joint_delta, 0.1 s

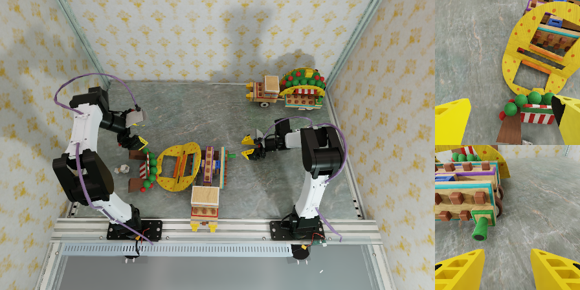R joints 4 113 52 -6 -70 -65, 331 -120 52, 5 95 -32, 100 -6 -2, 47. L joints 17 95 86 -81 39 88, 310 272 201, 15 -61 -78, -97 -26 2, 85. Camera -165 3 954, 49 -1 -87, 0 -100 1

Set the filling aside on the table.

R500500500500500500499 L518472484513448446500
